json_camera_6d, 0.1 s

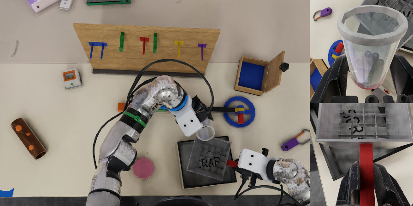R 220 168 886, -60 4 80, 29 -92 27, 15. L 129 54 873, 64 50 58, -75 57 33, 46. Camera 959, 0 -29 -96
{"right": {"position": [0.220, 0.168, 0.886], "rotation": [-0.746, -0.387, -0.542, 0.285, -0.921, 0.265], "gripper": 0.015}, "left": {"position": [0.129, 0.054, 0.873], "rotation": [0.169, 0.648, -0.743, -0.748, 0.575, 0.331], "gripper": 0.046}}

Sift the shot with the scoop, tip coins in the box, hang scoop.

{"right": {"position": [0.220, 0.168, 0.886], "rotation": [-0.742, -0.350, -0.572, 0.223, -0.933, 0.283], "gripper": 0.000}, "left": {"position": [0.141, 0.058, 0.872], "rotation": [0.152, 0.660, -0.736, -0.741, 0.569, 0.356], "gripper": 0.001}}
